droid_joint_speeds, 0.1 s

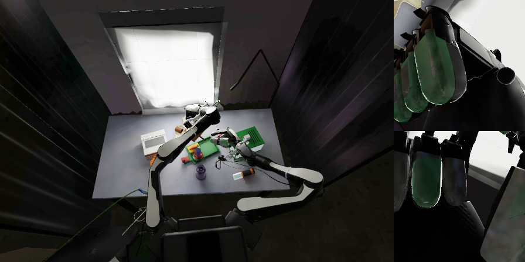R joints -27 -32 36 82 24 -44, 412 -103 281, 45 78 43, -84 20 51, 39, tips 47 104 71, 48 39 74, 23 73 8, 36 71 -7, 49 71 -22. L joints -8 -123 115 53 89 0, 529 -27 243, 0 -22 -98, 84 53 -12, 6, tips 29 -89 73, 28 -54 75, 18 -73 13, 35 -70 1, 50 -70 -13. Camera -133 8 1280, 51 -2 -86, -9 -100 -2

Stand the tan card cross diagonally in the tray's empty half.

[0.08, 0.08, 0.13, -0.04, -0.15, -0.33, 0.52, 0.000, 0.000, 0.000, 0.000, 0.000, 0.000, 0.000, 0.000, 0.000, 0.000, 0.000, 0.000, 0.000, 0.000, 0.000, 0.00, 0.00, 0.00, 0.00, 0.00, 0.00, 1.00, 0.000, 0.000, 0.000, 0.000, 0.000, 0.000, 0.000, 0.000, 0.000, 0.000, 0.000, 0.000, 0.000, 0.000, 0.000]
